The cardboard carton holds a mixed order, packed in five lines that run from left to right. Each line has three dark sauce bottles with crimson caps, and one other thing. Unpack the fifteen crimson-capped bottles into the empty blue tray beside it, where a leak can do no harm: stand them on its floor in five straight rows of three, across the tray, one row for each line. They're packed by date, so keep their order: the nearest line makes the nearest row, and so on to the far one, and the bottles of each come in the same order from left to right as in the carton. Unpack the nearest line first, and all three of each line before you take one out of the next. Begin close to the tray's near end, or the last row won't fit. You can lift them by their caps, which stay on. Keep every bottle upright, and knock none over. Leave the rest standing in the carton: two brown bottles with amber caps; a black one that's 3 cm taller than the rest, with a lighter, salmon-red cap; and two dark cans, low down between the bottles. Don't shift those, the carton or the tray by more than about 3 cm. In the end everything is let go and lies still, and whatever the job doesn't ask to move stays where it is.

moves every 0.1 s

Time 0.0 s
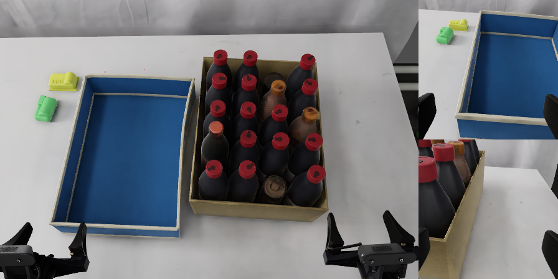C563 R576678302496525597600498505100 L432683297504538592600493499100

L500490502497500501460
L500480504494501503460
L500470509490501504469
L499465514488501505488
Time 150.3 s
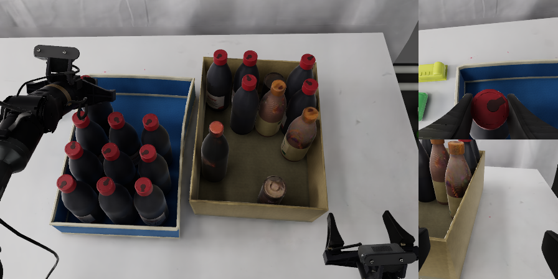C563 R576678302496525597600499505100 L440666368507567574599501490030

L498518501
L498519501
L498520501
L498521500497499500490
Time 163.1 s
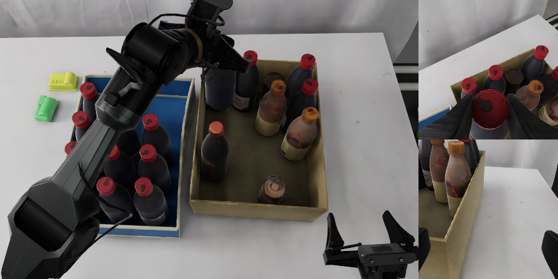C563 R576678302496525597600499505100 L508632367539564566586500449030

L457498502496494503490
L457508503495494503490
L458515503495494503490
L461522504496495502490
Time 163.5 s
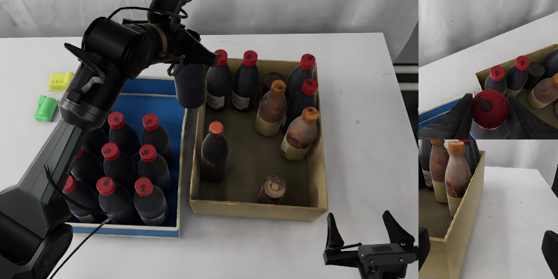C563 R576678302496525597600499505100 L493632367532567567590500456030

L465523506498495501490
L468525506499495500490
L469527506499495500490
L470529506500495500490
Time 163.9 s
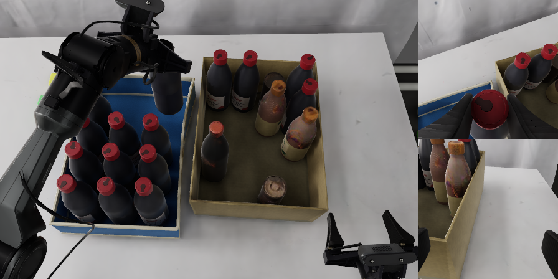C563 R576678302496525597600499505100 L481639368527568568593501462030

L470530505500495500490
L471531504500495499490
L471531503499495499490
L472532502499495499490
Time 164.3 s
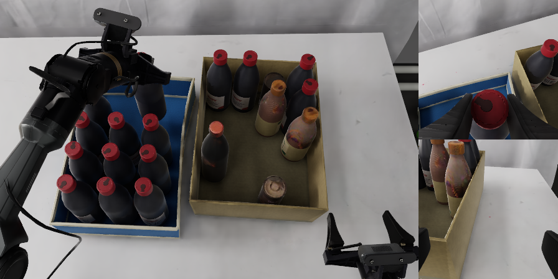C563 R576678302496525597600499505100 L471648368523568570595500468030

L472532501499495500490
L473533501499495500490
L474533500499495500490
L483524500499497500490
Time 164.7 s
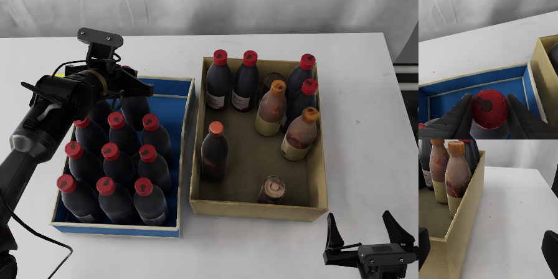C563 R576678302496525597600499505100 L462658368519568571596501474030

L488523500
L492523500500499499490
L492523500500498499490
L494520500
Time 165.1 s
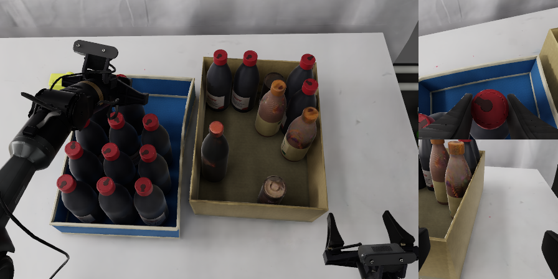C563 R576678302496525597600499505100 L459664367518568572597501475030

L496518501
L498516501
L499516501
L499517501
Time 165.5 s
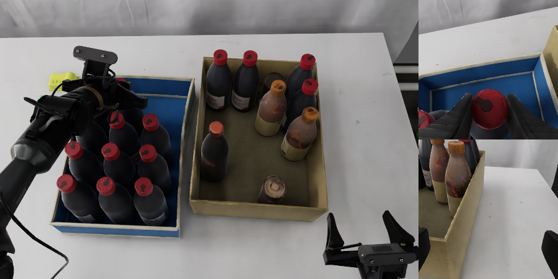C563 R576678302496525597600499505100 L458666367518567572597501476030

L500518501
L500519501
L500519501497500500490
L500518501497500500490
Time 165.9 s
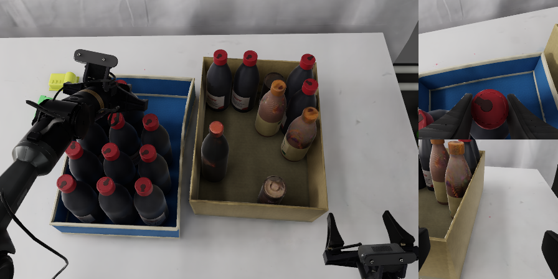C563 R576678302496525597600499505100 L458668367518566573597501476030

L500516501496500500490
L500514501497500500490
L499513501497500500490
L499513501497499500490
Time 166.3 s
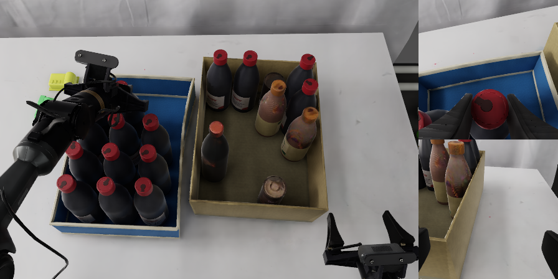C563 R576678302496525597600499505100 L458669367518566573597501475030

L499514501497499500490
L499512501497499500490
L499508500
L499503500
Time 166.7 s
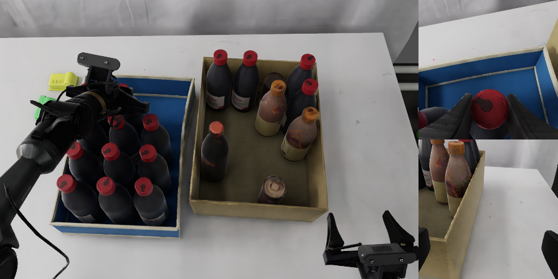C563 R576678302496525597600499505100 L458672368518568571597500476030

hold
hold
R500492501496500500460 L500500499500500500524
R500484503491500500460 L500500499500500500524
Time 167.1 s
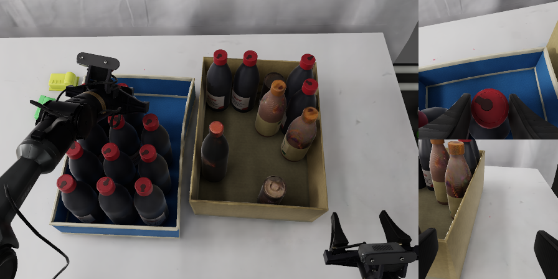C563 R576677302496527596600499505076 L458670368518567572597500476042

R499475508485500501468 L498491495499500500520
R498470512481500501487 L496489488497500501500
R496471518479499501500 L489488479495498501500
R495474522478499501500 L483489472495496502500
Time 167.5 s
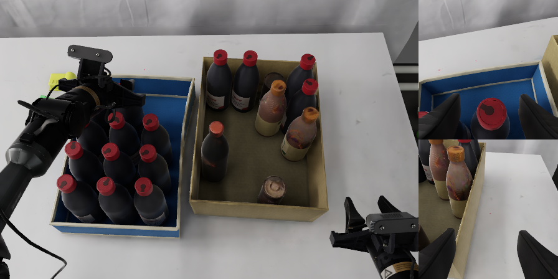C563 R575666306496545589600500505054 L457662367518563576597499478054

R494479527478498500500 L476494468494494502500
R493483530479497499500 L472501466493493502500
R492489533484497499500 L470506465492493502500
R492494535488497499500 L469507465493493502500
